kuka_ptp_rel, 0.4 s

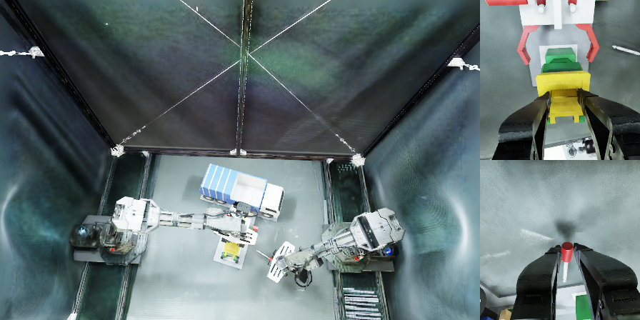R joints 17 3 41 -13 40 -122, -65 -159 30, 10 13 -99, -87 49 -2, 11. L joints -1 24 -14 0 80 -77, -15 7 142, -1 1 -100, -25 -97 -1, 30. Camera -218 11 1257, 44 -2 -90, 3 -100 3

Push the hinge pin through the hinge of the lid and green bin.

R: PTP_REL {A1 0.12, A2 -0.14, A3 0.13, A4 -0.34, A5 -0.26, A6 0.42}
R: GRIP(3.9)
L: GRIP(0.2)
